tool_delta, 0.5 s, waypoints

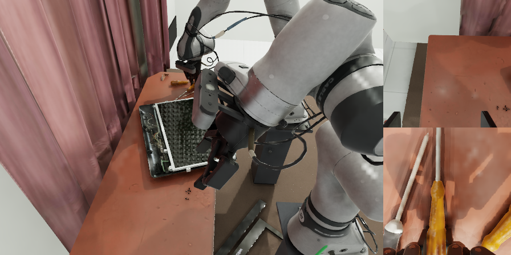R 18 797 1251, 1 100 0, -80 1 60, 23. L 15 398 323, -50 87 0, 6 3 100, 89. Camera 811, 0 67 75, 100 0 0

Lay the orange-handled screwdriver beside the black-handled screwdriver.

R500499497500500500516
